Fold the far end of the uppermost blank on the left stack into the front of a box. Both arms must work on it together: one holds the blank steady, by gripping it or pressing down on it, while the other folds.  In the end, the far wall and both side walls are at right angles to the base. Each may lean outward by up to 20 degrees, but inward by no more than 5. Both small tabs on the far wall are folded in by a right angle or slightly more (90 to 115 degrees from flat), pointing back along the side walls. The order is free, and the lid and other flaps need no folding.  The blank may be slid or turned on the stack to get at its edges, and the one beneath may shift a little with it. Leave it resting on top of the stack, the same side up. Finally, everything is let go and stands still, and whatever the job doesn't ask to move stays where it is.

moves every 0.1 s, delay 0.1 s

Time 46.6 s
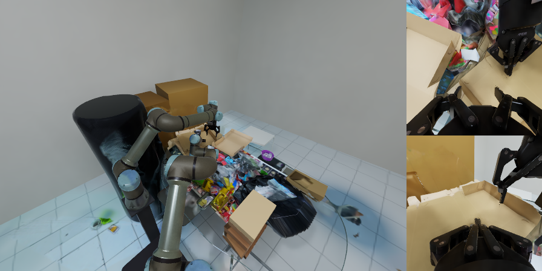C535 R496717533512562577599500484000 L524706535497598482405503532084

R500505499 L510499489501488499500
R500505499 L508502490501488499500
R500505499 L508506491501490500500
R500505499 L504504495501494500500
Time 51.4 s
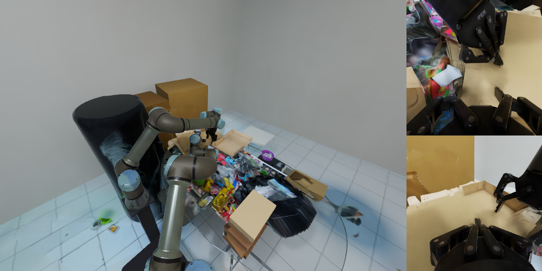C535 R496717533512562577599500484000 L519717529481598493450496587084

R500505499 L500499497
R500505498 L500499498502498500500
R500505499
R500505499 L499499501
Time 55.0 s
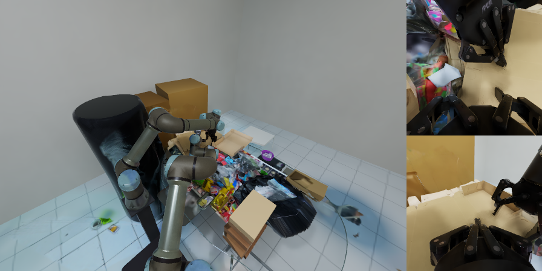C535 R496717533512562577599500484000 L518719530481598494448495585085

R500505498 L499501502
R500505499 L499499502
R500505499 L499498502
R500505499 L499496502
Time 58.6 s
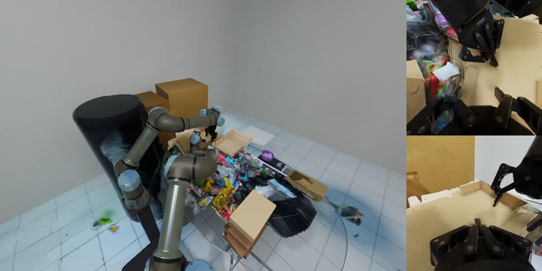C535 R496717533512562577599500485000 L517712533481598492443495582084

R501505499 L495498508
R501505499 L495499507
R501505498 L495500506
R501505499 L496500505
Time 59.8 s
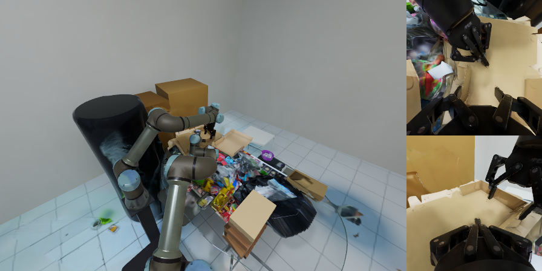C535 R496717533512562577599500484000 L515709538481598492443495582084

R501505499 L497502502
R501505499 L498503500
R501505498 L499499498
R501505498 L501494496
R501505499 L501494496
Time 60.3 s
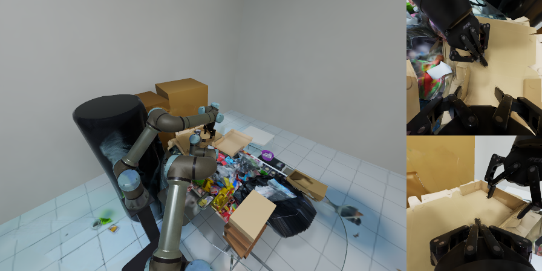C535 R496717533512562577599500484000 L514709539480598492443495582084

R501505499 L502495498
R501505499
R501506499
R501505499
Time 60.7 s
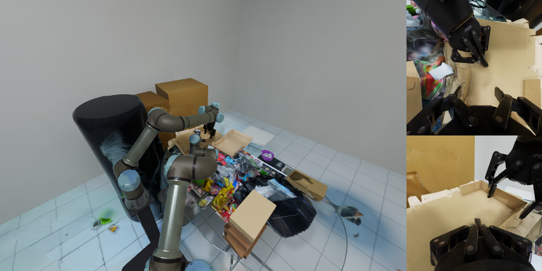C535 R496717533512562577599500484000 L515708538480598492442495582084

R501505499
R501505498
R501505498
R501505498
R501505499
R501505499
R501505499
R501505499
R501505499
R500501498 L500494500
R499497497 L500488500
R498495497 L500485500
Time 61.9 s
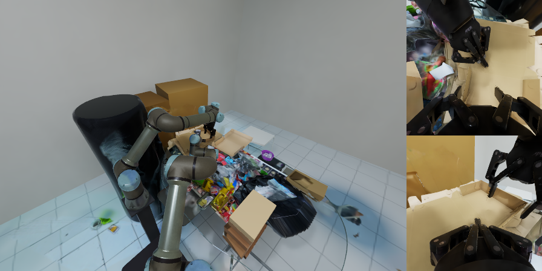C535 R496717533512563577599500484000 L515706538480598492442495582084

R496492494 L501487502501500499500
R494489491 L502488503
R495488490 L502489504501500498500
R495487490 L504490507502500498500
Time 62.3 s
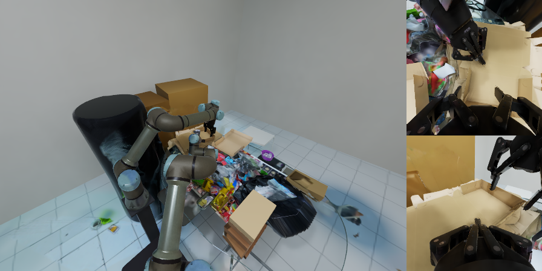C535 R494715530512564576599500484000 L515701538481598493442495582084

R495488489 L505492510503500497500
R494487487 L506491512503500497500
R495488487 L506492512503500496500
R495488489501500500524 L506492512503500496500
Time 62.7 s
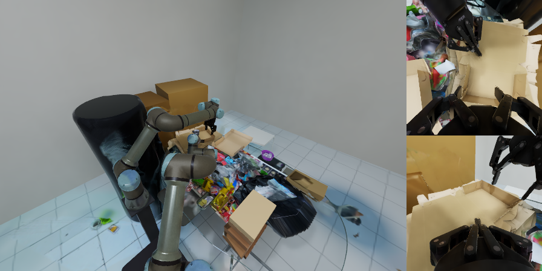C535 R493713526512564576599500484000 L517698541485599496442494582084

R496489491501500500524 L506493512503500496500
R496490493501500500522 L505491512503500497500
R497491494501500500509 L506492511503500497500
R497491495 L505494510503500497500
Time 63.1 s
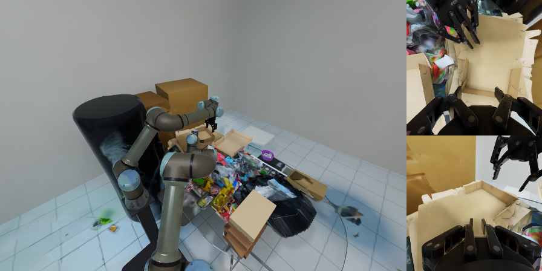C535 R491711523512563577599500484024 L520695545490599500442494581084

R498492496500500500532 L504496509502500497500
R498492496500500500532 L503496509502500498500
R498493496500500500531 L503495508502499498500
R498493497501500500518 L503497507
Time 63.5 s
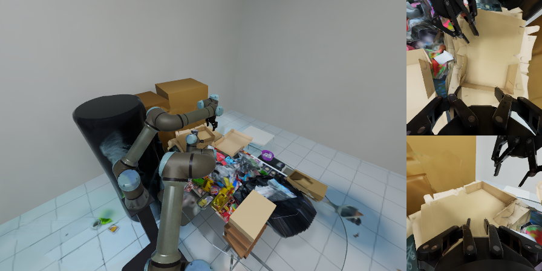C535 R491709521512564576599500484044 L522692548493600503442494581084

R498493498501500499505 L503498506501500498500
R499493498 L502498506
R499494497 L502499506501500498500
R499494498 L501498505
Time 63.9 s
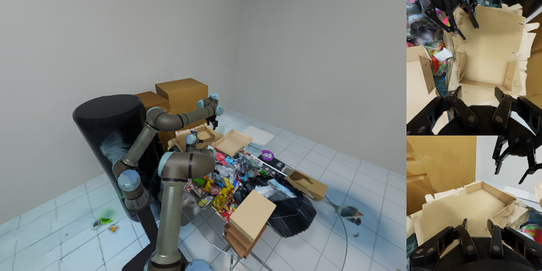C535 R490708520512563576599499484056 L523691550496600505442494581084

R499494498 L501500505501500499500
R499493499 L500498504
R499494499 L500500504
R499494499501500500532 L500501502
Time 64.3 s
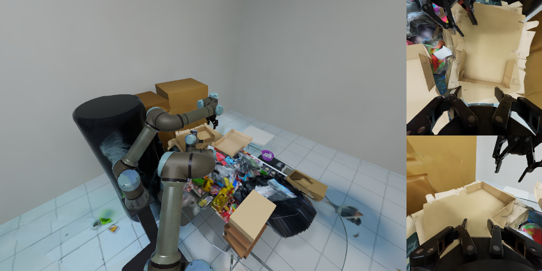C535 R490708519512563576599499485056 L524690551497600506442494581084

R499494498501500500532 L499503502
R499494498501500500531 L499502501
R498494498500500500518 L499502501
R498494498500500500505 L499502501
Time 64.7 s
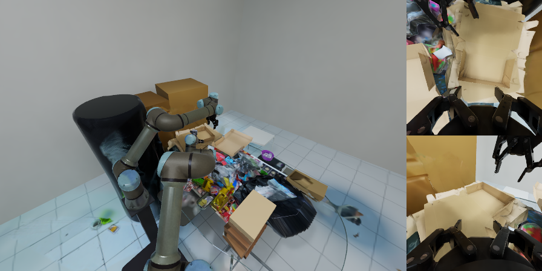C535 R490708518512563577599500485085 L524690551497600506442494581084

R499494498 L499502501
R499494498
R499494499
R499493498
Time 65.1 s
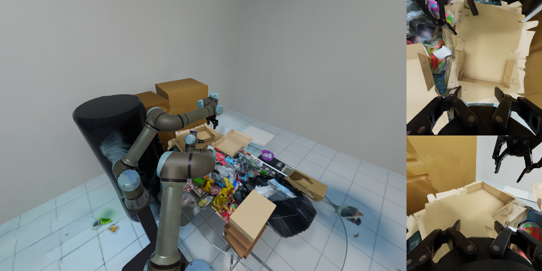C535 R489707518512563576599499485088 L524690551497600505442494581084

R499494498
R499494498
R498494499
R499494499
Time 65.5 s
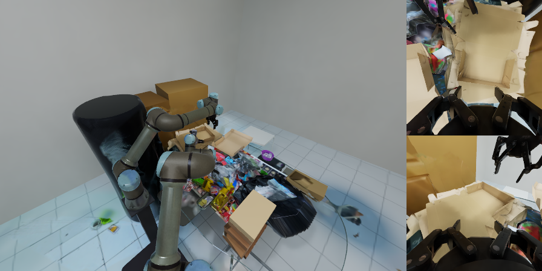C535 R489707517512563576599499485088 L524690551497600505442494581084

R499494499
R500495500
R500495500
R500496500
R500496500
R500496501
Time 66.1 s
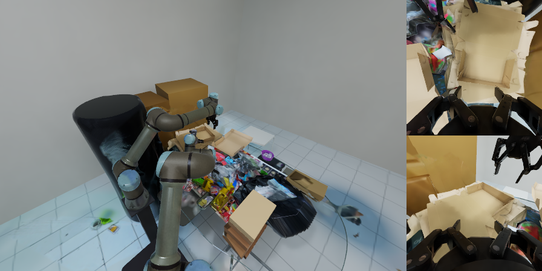C535 R489706516512563577599499485088 L524690551497600505442494581084

R500498500
hold
hold
hold
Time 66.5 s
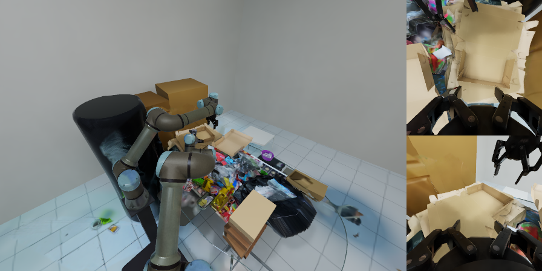C535 R489705516512563577599500484088 L524690551497600505442494581084

hold
hold
hold
hold
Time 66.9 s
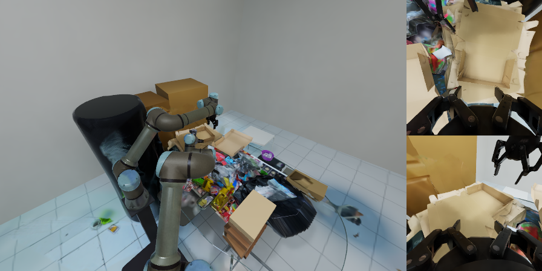C535 R489705516512563577599500485088 L524690551497600505442494581084

hold
hold
hold
hold
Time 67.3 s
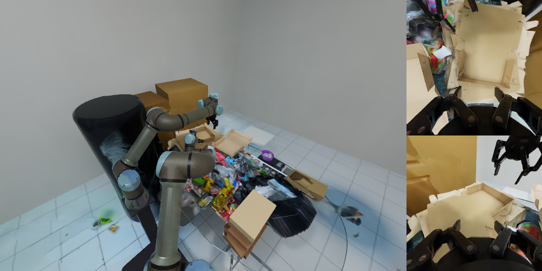C535 R489705516512563577599500485088 L524690551497600505442494581084

hold
hold
hold
hold
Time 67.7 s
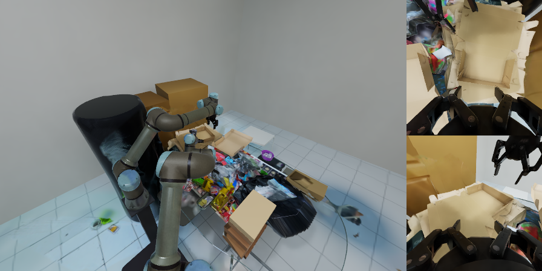C535 R489705516512563577599500485088 L524690551497600505442494581084

done
